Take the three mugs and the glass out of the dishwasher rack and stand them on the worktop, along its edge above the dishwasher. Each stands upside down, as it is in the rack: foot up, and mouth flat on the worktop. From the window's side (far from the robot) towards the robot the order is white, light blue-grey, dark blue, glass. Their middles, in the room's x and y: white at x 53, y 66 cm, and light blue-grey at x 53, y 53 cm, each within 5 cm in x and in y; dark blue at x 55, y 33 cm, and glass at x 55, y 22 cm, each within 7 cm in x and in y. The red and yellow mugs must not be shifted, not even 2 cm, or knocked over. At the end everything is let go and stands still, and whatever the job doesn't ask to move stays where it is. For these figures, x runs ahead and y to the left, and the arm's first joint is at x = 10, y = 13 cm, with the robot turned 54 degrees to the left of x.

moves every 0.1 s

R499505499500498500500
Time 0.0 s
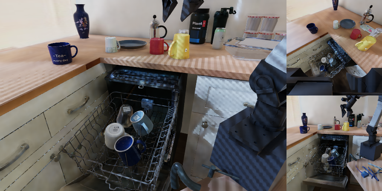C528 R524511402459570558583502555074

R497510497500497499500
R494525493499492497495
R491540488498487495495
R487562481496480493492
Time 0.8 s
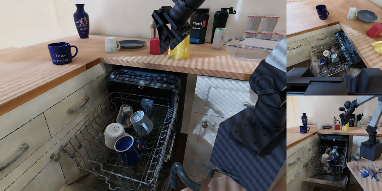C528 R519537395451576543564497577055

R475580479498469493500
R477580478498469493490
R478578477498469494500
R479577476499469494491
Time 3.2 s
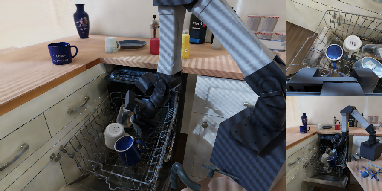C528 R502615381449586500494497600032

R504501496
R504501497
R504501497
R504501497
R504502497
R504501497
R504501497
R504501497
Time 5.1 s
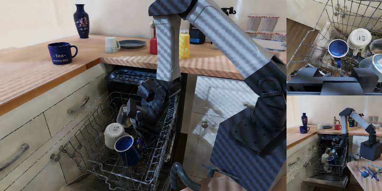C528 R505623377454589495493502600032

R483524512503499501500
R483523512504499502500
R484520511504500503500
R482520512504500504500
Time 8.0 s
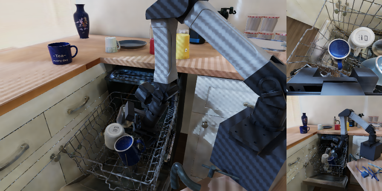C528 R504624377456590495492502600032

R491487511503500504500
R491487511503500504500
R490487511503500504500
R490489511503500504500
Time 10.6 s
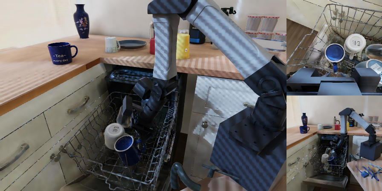C528 R500620381451587498492497600039

R502520500499499500505
R505527496
R507529493498499497500
R506529493498500497500
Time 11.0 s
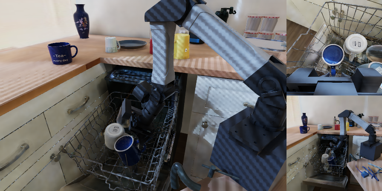C528 R499625383450587498491497600041

R505528493498500498495
R504528494498500498495
R504527494498500498495
R505526493498500498500
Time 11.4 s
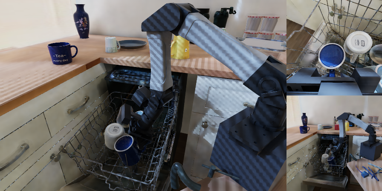C528 R498631383450587498491497600033

R506522492498500498500
R506519491498500497500
R507515491498500497500
R507512491498500497500
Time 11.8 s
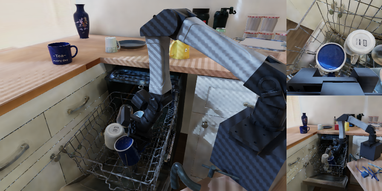C528 R497634384449586499491496600032

R509512490498500497500
R509511489498500497500
R509511489498500497500
R509511489498500497500
R509510490498500497500
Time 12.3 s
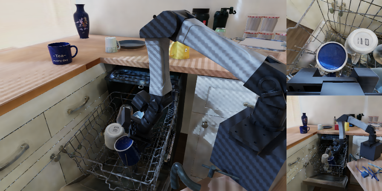C528 R498635383450587498491497600032

R507507492498500497500
R504503496
R502501498
R502501499
R502501499
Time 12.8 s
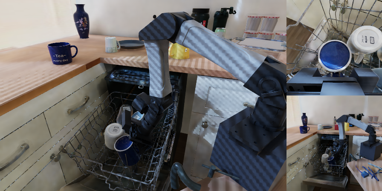C528 R498636382451587497491498600032

R502501499
R502501499
R503501500
R503501500
R503501500
R502501500
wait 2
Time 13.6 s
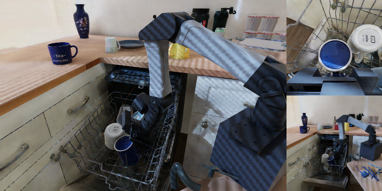C528 R499637381452588497491499600032

hold
hold
hold
R499500501500500501467
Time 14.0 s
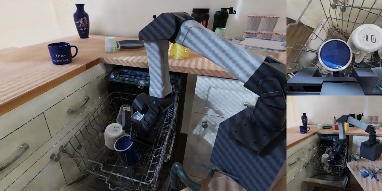C528 R499637381452588497491499600026

R500500501500500501467
R497497502500500501481
R494494502501500502487
R490484502501500503487
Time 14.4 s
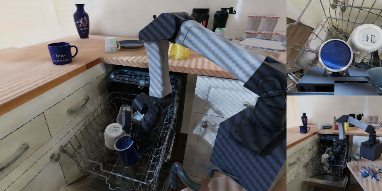C528 R499637381452588497491499600014

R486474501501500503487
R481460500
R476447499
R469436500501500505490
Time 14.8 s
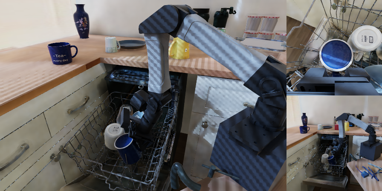C528 R499631380456590497492499600013

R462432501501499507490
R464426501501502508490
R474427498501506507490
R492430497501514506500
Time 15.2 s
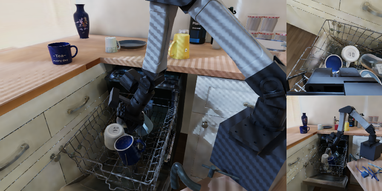C528 R488610382448586501494495600000

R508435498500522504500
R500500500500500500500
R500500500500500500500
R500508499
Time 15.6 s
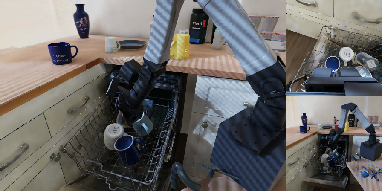C528 R488605382448585505502495600000

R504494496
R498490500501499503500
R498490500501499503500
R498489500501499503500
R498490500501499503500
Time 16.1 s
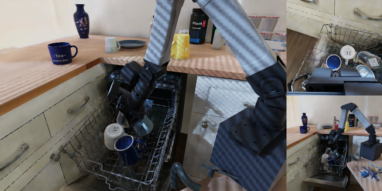C528 R489605381449586504502496600000

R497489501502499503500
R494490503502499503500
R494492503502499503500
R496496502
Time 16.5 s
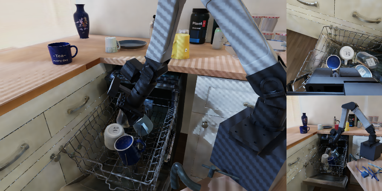C528 R488603381448585505502495600000

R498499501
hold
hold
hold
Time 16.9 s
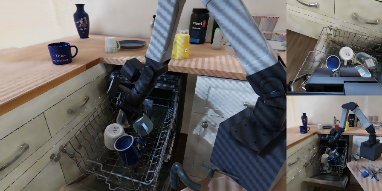C528 R488602382447585506501494600000

R503503499499499500514
R507505498498499499509
R517512498497497499527
R526519497497496498513
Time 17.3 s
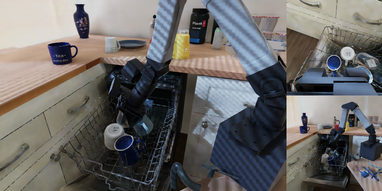C528 R490603381447584503499495600023

R533529499496495497525
R535538499495494497509
R529543498495494497509
R526543495495494496500
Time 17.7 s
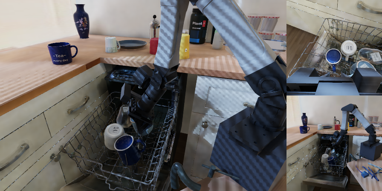C528 R498611382448585499495498600040

R519534494496495497500
R511525496498496499500
R505516499
R503513500
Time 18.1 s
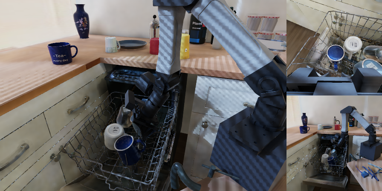C528 R501616381448586496491500600041

R505512499
R506512498498501498500
R507513497497501497500
R508513497497501497500
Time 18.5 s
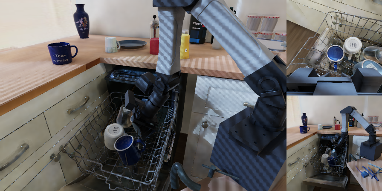C528 R500616382448585496490499599041

R506511498497501497500
R503506500
R499501502
hold
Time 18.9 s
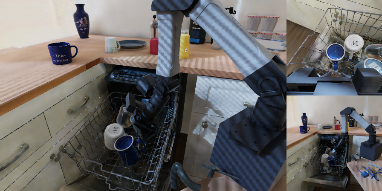C528 R502618382449586495491500600041

R502501498
R503501497
R503501497
R502501498
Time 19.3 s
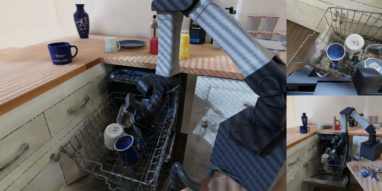C528 R502618381450586494491501600041

hold
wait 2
R499502500
R499504500
R498509500501501500500
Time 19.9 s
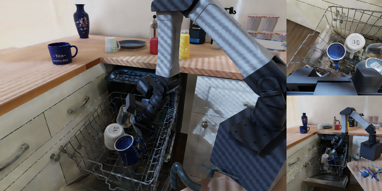C528 R502619381450586494491502600041

R497513500
R494517501
R490519504503501501500
R487518507504501502500
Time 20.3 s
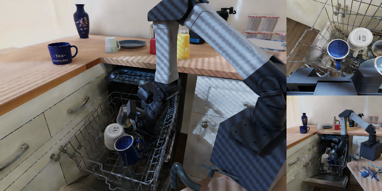C528 R504626379452588492491504599041

R485518508504501503500
R485518507504501503495
R485519505504501502495
R486517504504501502494
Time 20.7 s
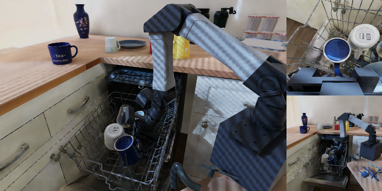C528 R502633380452587492491504599035

R486516503504501502500
R488511504504502502500
R490507504504502502500
R492503504504502502500
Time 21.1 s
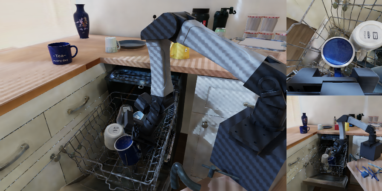C528 R501637380452587492491504599033

R491500505504502502500
R491499506504502502500
R491499505504501501500
R492499505504501501500
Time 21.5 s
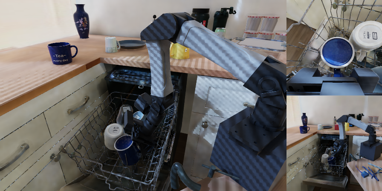C528 R500637380451587492491504600033

R493499504504501501500
R495499504503501501500
R497500503
R499500502
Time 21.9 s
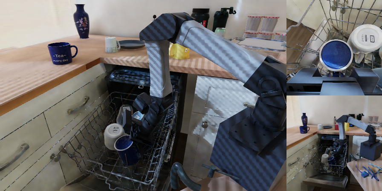C528 R499637381450587495491501600033

hold
hold
hold
hold
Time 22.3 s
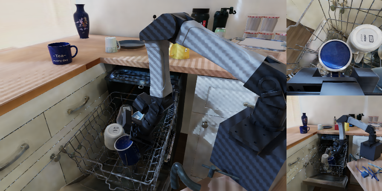C528 R499637381450587496492500600033

R501500499500500500467
R501500499500500500467
R501501499500500500480
R502501499499500499487
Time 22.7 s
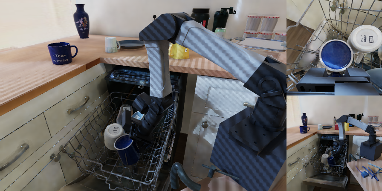C528 R498637381450586496492500600013

R500499500500500500487
R498497501500500501487
R495492501
R493486501
R490479500
R488473500
R487471500
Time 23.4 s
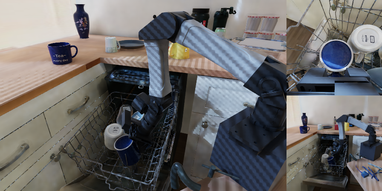C528 R499636381451587496492500600013

R486470503500500503490
R484473504500499505490
R485476504501499505490
R484478504501499506490
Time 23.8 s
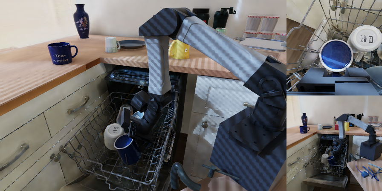C528 R499634380454588496493501600013

R484478505501499506490
R483478505501498506490
R482478505501498506490
R482480506501498506490
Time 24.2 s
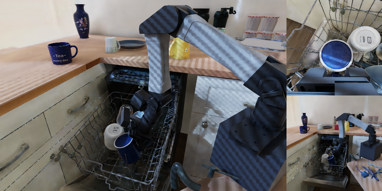C528 R498632380453588496493500600013

R484484505501498506490
R490491503500499504490
R496498500
R498500500
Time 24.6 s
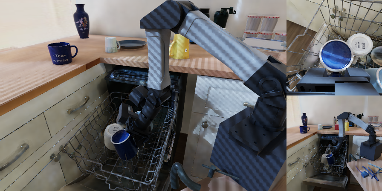C528 R496629381450587497492499600013

R498500500
R498500500
R498500500
R498500500
R498500500
R498500500
R498500500
R498500500
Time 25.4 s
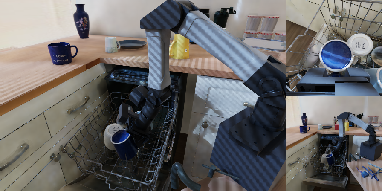C528 R496629381450587496492500600013

R498500500
R498500500
R498500501
R498500501
R498500500
R499497500
R499495500
R499487499
R498479500
R495469502
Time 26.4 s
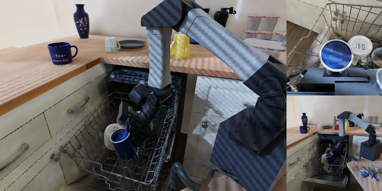C528 R495626380448585494491501600013

R494466502
R495465501502501497490
R495465499501501497490
R497460499501504497490
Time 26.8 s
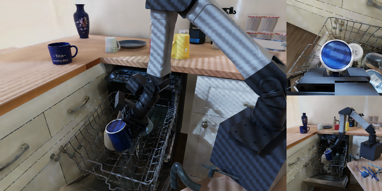C528 R490615381445584495490500599013

R500456500501508497490
R512455501501516496490
R522457502501522495490
R529457504502529494490
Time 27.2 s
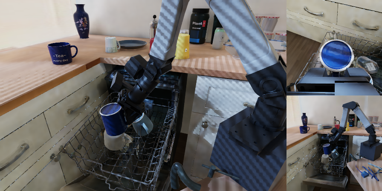C528 R487598381439579501500499600013

R530455507503534494490
R529451511504537494490
R528448514504539496490
R531448517505541496490
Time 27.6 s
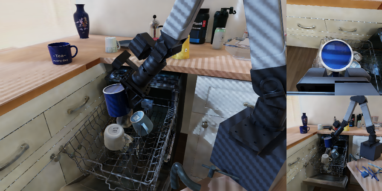C528 R490579382439577519527498596013

R536451518504542496490
R544457522504543495490
R550462524503543494490
R559469530503544493490
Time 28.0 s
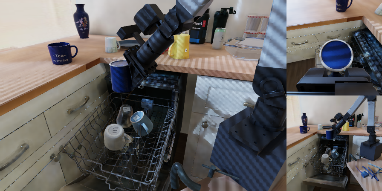C528 R494560386442572538555500583013

R565473535503544493490
R572478544504543494490
R575479549505542494490
R576483552505539495490
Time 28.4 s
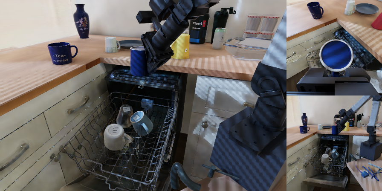C528 R509552397457571556580502560013

R577487552505537495490
R575489551505534495490
R573489550506532495490
R565487546506529496490
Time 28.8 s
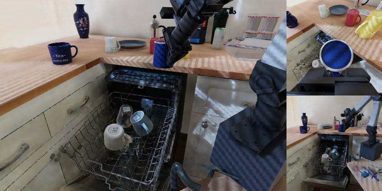C528 R525550409471571565592503538013

R558485544507526496490
R548484540507523496490
R540483537507520496490
R532487531506517496490
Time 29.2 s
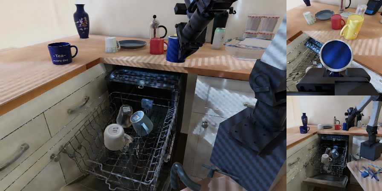C528 R538548418481569570597504522013

R528492525505515495490
R523495519504513494490
R519495517504511494490
R518494517504511494490
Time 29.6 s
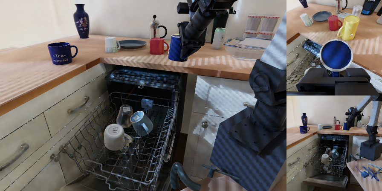C528 R540547420484568571598504518013

R518494517504511494490
R518494517504511494490
R518494517504511494490
R518494515504510494490
R516496510503509495490
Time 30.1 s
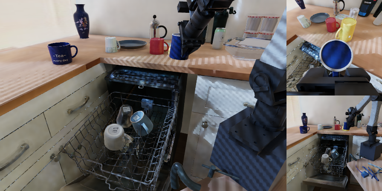C528 R541546422487567573599503515013

R513498506502507495490
R509499503502505496490
R506500502501503498490
R503500501
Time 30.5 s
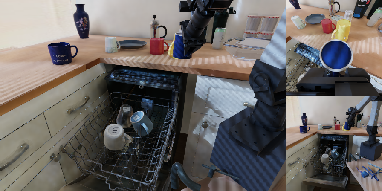C528 R544546424494566574600499509013

hold
hold
hold
R503502503
R507503506
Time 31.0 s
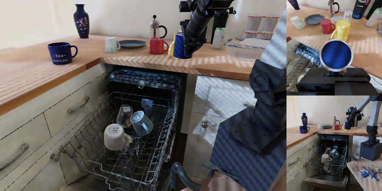C528 R545546425495566575600499508013

R518507515
R525510523499498499490
R531512532500496499490
R532512537500494499490
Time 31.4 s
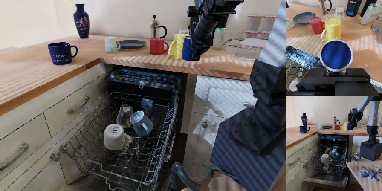C528 R557551432501568573600498501013

R526511535501492500490
R521511532502491500490
R507514521502490500490
R498518513502490500490
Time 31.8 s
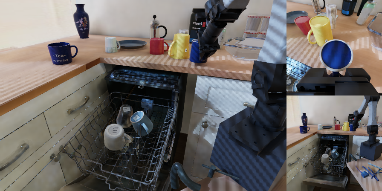C528 R567556441502568573600496501013

R492516507502491501490
R490512503502492501490
R490507500501492501490
R491506497500493501490
